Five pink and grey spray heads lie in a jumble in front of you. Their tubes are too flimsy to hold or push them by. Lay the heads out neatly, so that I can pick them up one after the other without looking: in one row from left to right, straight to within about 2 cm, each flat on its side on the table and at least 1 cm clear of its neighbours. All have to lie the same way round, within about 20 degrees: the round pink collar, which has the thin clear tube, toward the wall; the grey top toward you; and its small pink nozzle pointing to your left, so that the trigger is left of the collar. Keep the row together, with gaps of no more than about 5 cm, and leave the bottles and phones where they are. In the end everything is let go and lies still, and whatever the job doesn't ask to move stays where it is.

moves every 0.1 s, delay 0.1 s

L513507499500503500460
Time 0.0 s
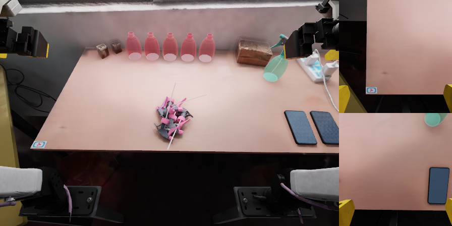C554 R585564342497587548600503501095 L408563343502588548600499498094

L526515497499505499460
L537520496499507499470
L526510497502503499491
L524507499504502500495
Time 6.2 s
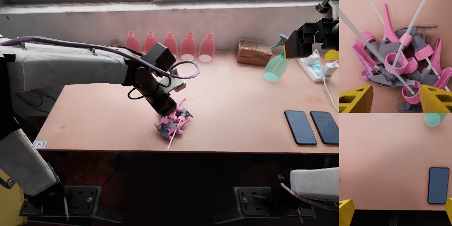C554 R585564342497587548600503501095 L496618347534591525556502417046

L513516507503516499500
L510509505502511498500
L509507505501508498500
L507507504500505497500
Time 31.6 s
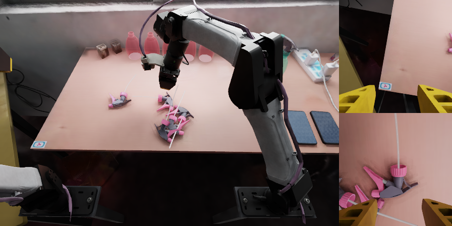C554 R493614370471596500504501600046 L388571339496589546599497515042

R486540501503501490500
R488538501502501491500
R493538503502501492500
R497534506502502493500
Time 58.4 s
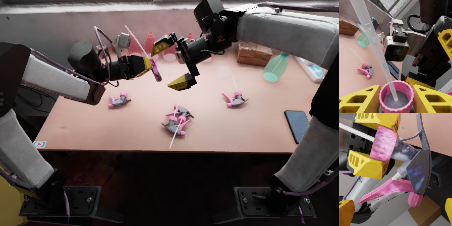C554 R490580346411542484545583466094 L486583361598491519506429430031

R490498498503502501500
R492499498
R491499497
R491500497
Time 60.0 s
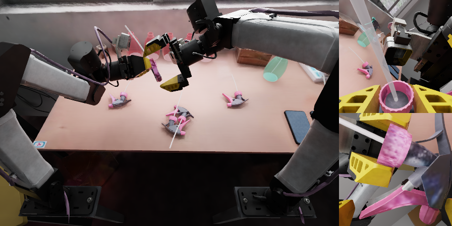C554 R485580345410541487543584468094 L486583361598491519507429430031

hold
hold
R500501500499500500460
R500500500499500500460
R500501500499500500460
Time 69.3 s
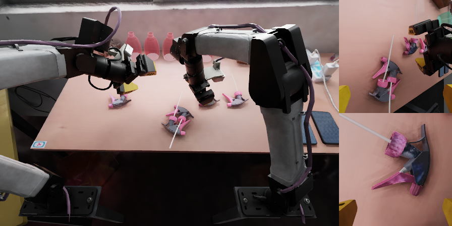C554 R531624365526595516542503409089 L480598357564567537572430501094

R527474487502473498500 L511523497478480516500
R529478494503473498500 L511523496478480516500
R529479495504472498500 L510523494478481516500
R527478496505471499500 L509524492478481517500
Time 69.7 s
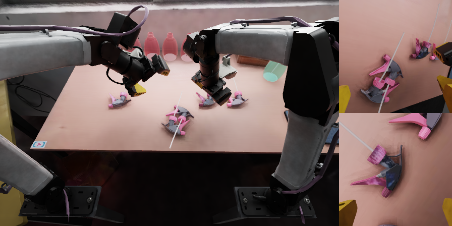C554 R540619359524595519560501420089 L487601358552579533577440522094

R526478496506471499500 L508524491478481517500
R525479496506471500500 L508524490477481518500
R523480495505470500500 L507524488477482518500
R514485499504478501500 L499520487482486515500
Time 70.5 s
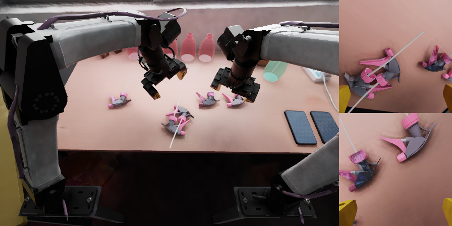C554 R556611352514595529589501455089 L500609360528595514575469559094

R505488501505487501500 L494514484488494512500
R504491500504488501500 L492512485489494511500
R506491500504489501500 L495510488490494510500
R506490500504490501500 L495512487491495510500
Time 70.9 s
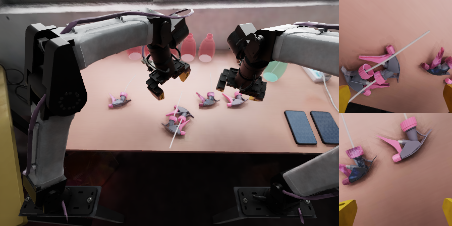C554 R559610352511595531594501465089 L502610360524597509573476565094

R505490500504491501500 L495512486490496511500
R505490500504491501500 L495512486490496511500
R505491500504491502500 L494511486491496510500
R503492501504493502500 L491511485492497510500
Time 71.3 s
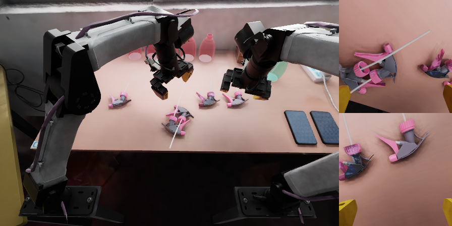C554 R562609351509595531596501471089 L504611360520598505571482568094

R499493502504495502500 L489509485493498509500
R497494503505496501500 L490508487495499508500
R497494503504498501500 L491507488496500507500
R498494503505498501500 L491507488496500507500
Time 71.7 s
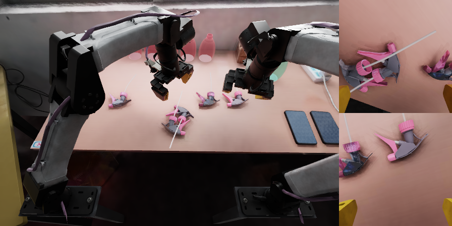C554 R562608350508594532597501474089 L503612359518598503570485570094

R498494504504499502500 L492507490496500506500
R499496503503499501500 L494506493497500505500
R499498502 L495505496498500503500
L498503499
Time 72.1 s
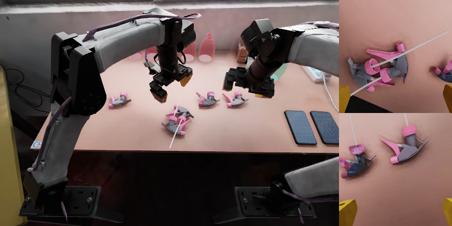C554 R562607351506593535597503476089 L502613356513599500571491570094

hold
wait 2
L500515498498500502500
L499530497497500504500
L500541496496499506500
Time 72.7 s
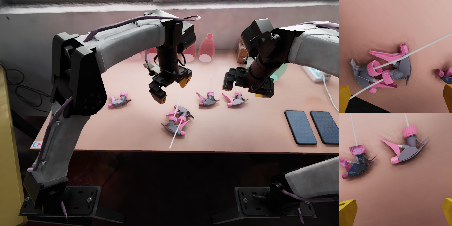C554 R562607351506593536597503476089 L501615356511599499571493570094

L502532499497499504500
L504527502499499502500
L504522503500499501500
L503522502
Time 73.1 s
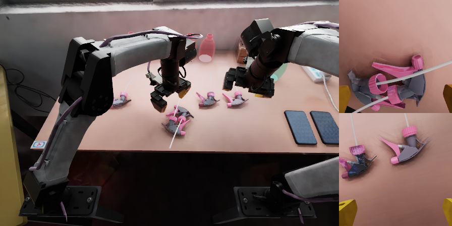C554 R562607351506593536597503476089 L500626354505600494571501571094

L503523501500500501500
L503516501
L504513503
L503511503
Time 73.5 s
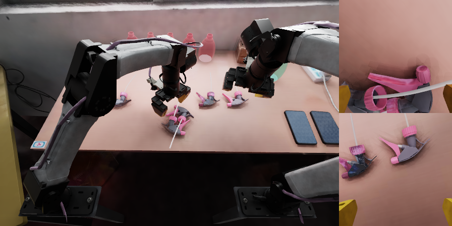C554 R562607351506593536597503476089 L501632354504600493571502571094

L502512502
L502512501
L503510502
L503510502
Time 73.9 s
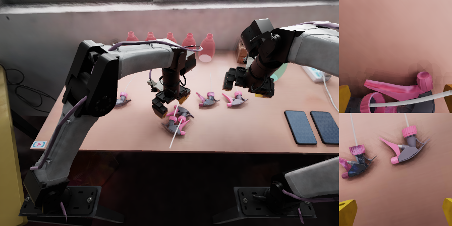C554 R562607351506593536597503476089 L501635354504600493571502571094

L503510502
L502509501
L502507501
L502505501
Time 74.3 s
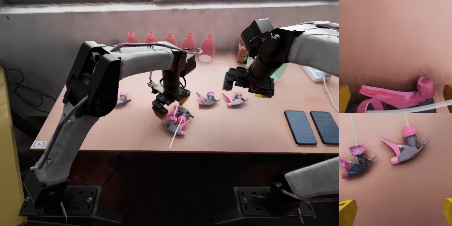C554 R562607351506593536597503476089 L501636354504600493571502571094

L502503501
L501503501
L501503500
L501503500
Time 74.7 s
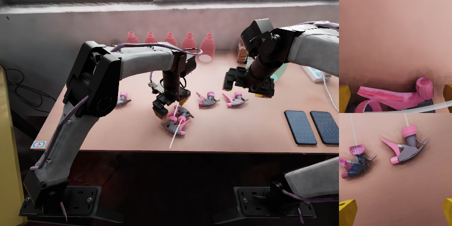C554 R562607351506593535597503476089 L501637354504600494571501571094

L500502500
hold
hold
hold
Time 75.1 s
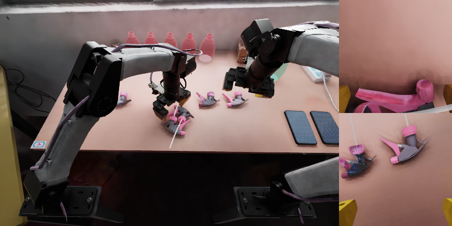C554 R562607351506593535597503476089 L501637354504600494571501571094

hold
L500500500500500500460
L500500500500500500460
L500500500500500500460
L500500500500500500460
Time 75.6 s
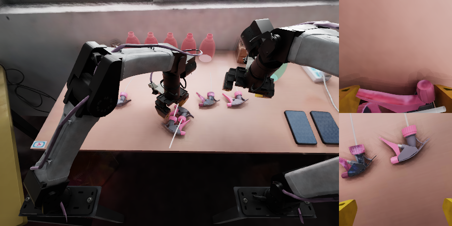C554 R562607351506593535597503476089 L501637354504600494571501571071

L500500500500500500460
L500500500500500500460
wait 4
L500491500
L500482500
L500465500
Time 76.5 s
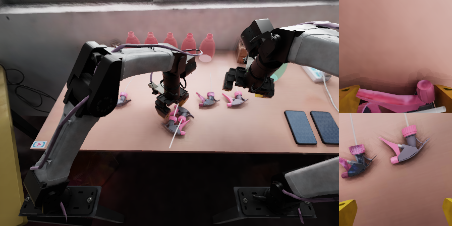C554 R562607351506593535597503476089 L501637354504600493571502571071

L501450501
L500439500
L497435497
L493455493497500503490
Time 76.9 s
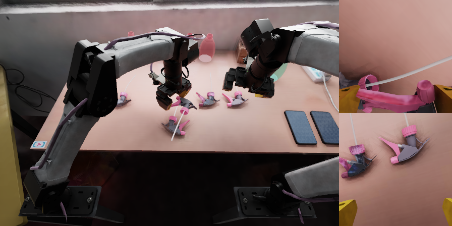C554 R562607351506593535597503476089 L504620357508600498571496571071

L490479490496500504490
L488499487494500506490
L491503491495500504490
L495500495497500502490
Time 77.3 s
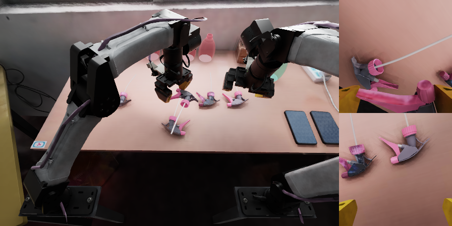C554 R562607351506593535597503476089 L502615355505600495571500571071

L497498497
L498498498
L500498500
L501498501
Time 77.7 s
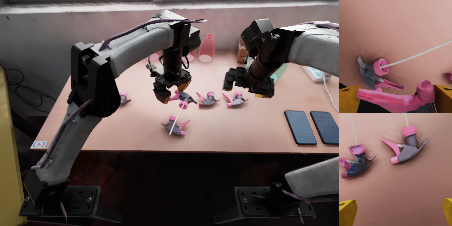C554 R562607351506593535597503476089 L501615354503600493571502571071

L501498501
L501498501
L501498501
L501498501
L502498500
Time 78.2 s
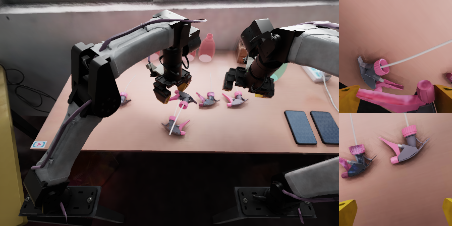C554 R562607351506593535597503476089 L501615354503600493571502571071

hold
hold
hold
R492494502497499507460 L498495501507504498490
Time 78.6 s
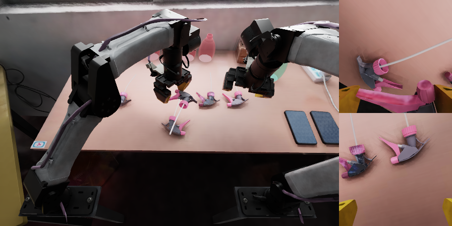C554 R562607351506593535597503476089 L502615354504600494571502571071

R484489503494499514460 L497491501513508496490
R476484504492498521477 L497482502520511493490
R473485500489497524500 L505466510528514488490
R471487496487496525500 L509460516532515485490
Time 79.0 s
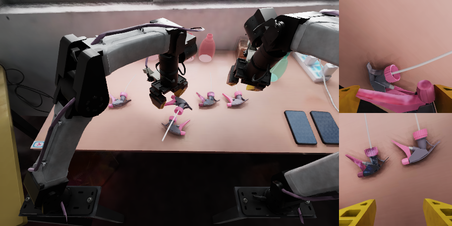C554 R557601355492594533596516476047 L498616351504600500576497565071

R469487495486495526500 L509464518532516486490
R468486494486495526500 L507470517531516487490
R467485493486495527500 L507471517531516488490
R467484493486495527500 L508469516531516488490
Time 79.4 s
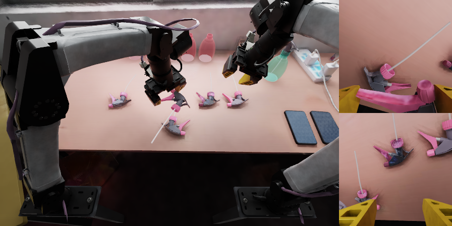C554 R550596357473593524591533476047 L497611351514597518582478552071

R468483493486495528500 L509465517532516487490
R468482494486495528500 L508463517532515487490
R468480494486494528500 L508462516533515487490
R467479495487494528500 L508461516533515487490
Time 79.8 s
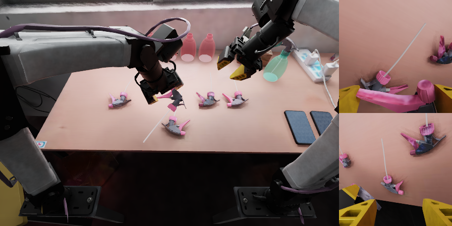C554 R542591358450586514582552474047 L495607351526590535586462533071

R467478494487494529500 L508460515533516486490
R468478494487495529500 L508458515533516486490
R468477495487495529500 L508457515533516486490
R468476496487495529500 L508455515533516485490
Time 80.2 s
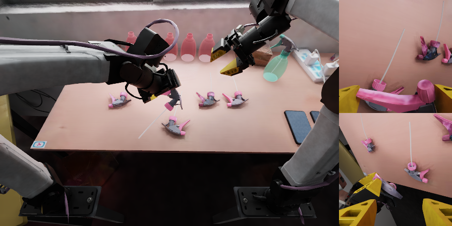C554 R532585359429570502567568470047 L495602352542576550586449506071

R468475496487495530500 L507454514533515484490
R467476496487495530500 L507453512533516484490
R467477496487495530500 L508450511534516484490
R462483494489496526500 L508448509534517484490
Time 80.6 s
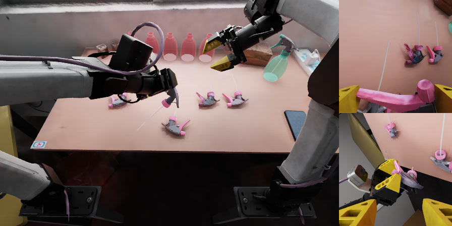C554 R525580361414551494550579464047 L494599353555560558580442484071

R457488492491496522500 L507447508535517484490
R467492492494498516500 L506446506535517484490
R481492495496499511500 L505445504535517484490
R493489498498500508500 L505444502536517483490
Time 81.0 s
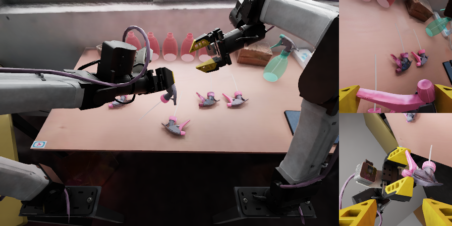C554 R514580359409539488540582460047 L494594355568542559571441461071

R497487497500500507500 L504442500537518483490
R497489496500500506500 L503442498537518483490
R498489496500500506500 L503442497537518484490
R498491495500500505500 L503447495536518485490
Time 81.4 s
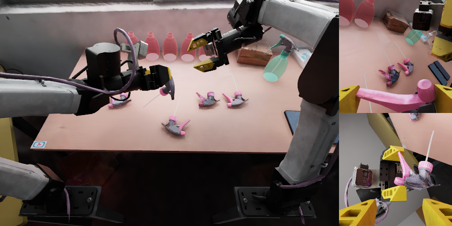C554 R513579360407536488538583460047 L493586357581519556556445438071

R499493495500499503500 L503452493536518486490
R500496497 L501455491535518487490
L500456489534517487490
L499459487530514489490
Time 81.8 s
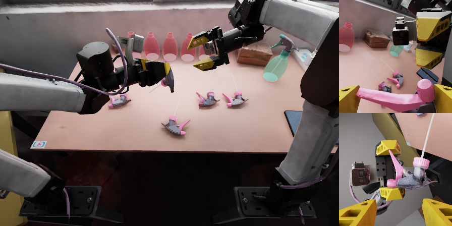C554 R513577359406533488535584460047 L494580358589500546541456420071

L501461487526511491490
L503463488523509492490
L503465491521507492490
L503466494521506492490
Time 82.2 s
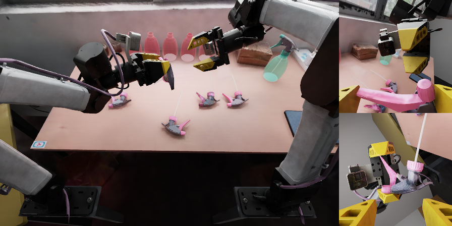C554 R513577358406533487535584460047 L495576357593490536531464412071

L502467495520506492490
L500469495518504493490
R500501502 L498472494515502494490
R500502501 L497475493513501495490
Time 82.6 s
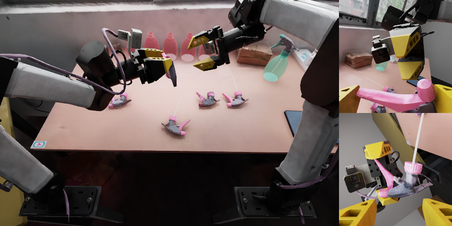C554 R513576358406533487535585460047 L497574357594485531526470408071

R500503501 L497477494511501495490
R500503501 L497478494511500496490
R500503501 L497478495511500496490
R500503501 L497480495510500496490
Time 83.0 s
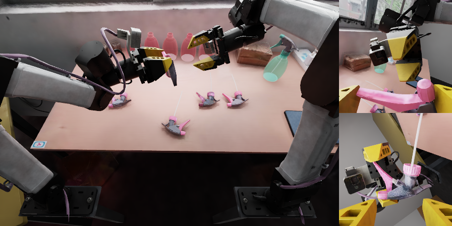C554 R513576358406533487535585460047 L497572357594483530525472407071

R500503501 L497482496508500496490
R500503501 L497486497506500497490
R500503501 L498491498504500498490
R500503501 L499494499
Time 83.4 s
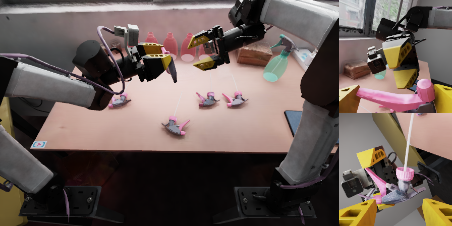C554 R513576358406533487535585460047 L496569356593478529524477406071

R500503501 L499497499
R500503501
R500502501
hold
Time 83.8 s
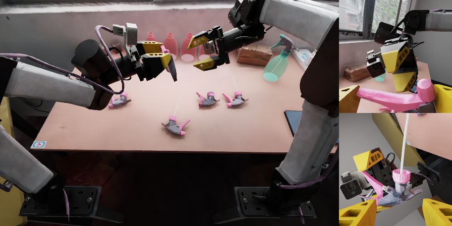C554 R513577358407533487535585460047 L496568356593477528524479405071

hold
hold
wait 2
R487504495499501501500
R476509491
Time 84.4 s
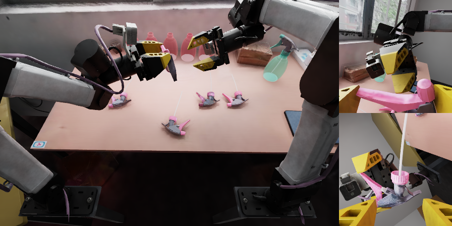C554 R513577359407533488536584459047 L496567356593477528523479405071

R477507490
R474498492502501501500
R477491497505502502500
R479493497504502502500
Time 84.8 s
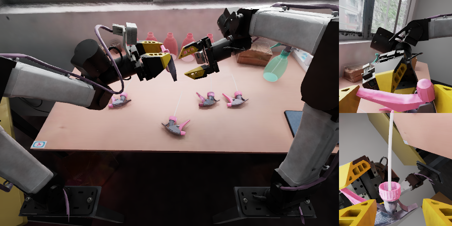C554 R506583356407534486536581454047 L496567356593477528523479405071

R481494496504501502500
R484494497504501501500
R488493497504501501500
R489492497504501501500
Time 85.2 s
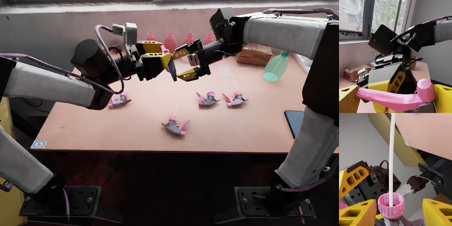C554 R500585355407534486536581454047 L496568356593477528523479405071

R490492496504501502500
R492491495504501502500
R492491495504500502500
R492490495505500502500
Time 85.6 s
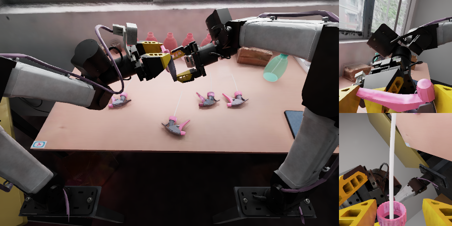C554 R498586355407533487536581453047 L496568356593477528523479405071

R493490495505500501500
R496491495504500501500
R498490496504500501500
R499490496504500502500
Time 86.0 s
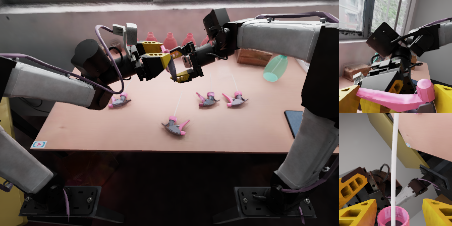C554 R496586355407534487536581453047 L496568356593477528523479405071

R499490496504500502500
R499490495505500502500
R499490496504500501500
R499492497503499501500
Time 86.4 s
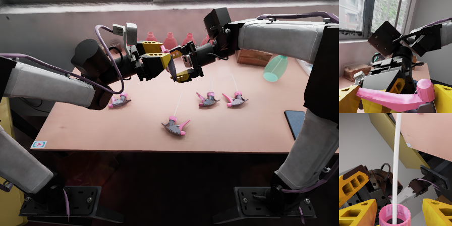C554 R496585355406533488535582455047 L496568356593477528523479405071

R500497499
hold
hold
R499499500501499500460
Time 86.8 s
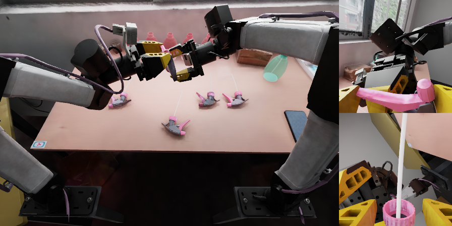C554 R496584354406533489535583456047 L496568356593477528523479405071

R499499500500499500460
R500500500500500500470
R500500500500500500470
R500500500500500500470
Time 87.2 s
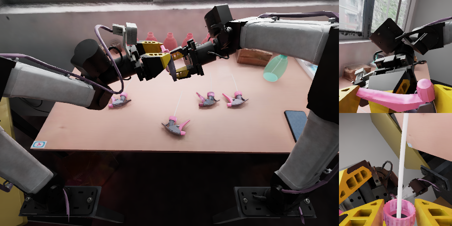C554 R496584354406533489535583457031 L496568356593477528523479405071

hold
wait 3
L500501500499500501519
L500501500499500501519
L500501500499500501517
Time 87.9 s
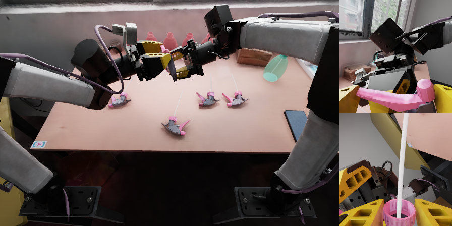C554 R496584354406533489535583457031 L496568356593478528523478405088

hold
L500498500
L500497500
R504498501 L486501495500499501500
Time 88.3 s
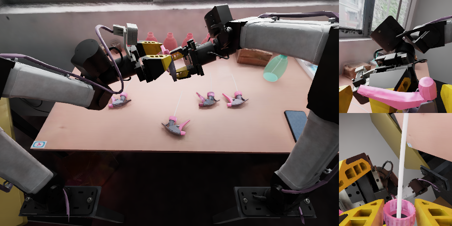C554 R496584354406533489535583457031 L496568356593479528524478405089

R509496502 L472505491499498502500
R513495502 L462508487498498503500
R517498505502499497490 L462509485496498505500
R521503507503499494490 L464511484494498507500
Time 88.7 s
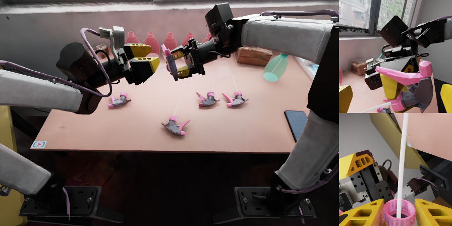C554 R498582354407534488536583458031 L484570354592481534530477407089

R521509509504499491490 L464513483492498509500
R517524509504499486490 L464517484491497510500
R514535509503500482490 L464521485489497511500
R512537509504500481490 L468524486488498510500
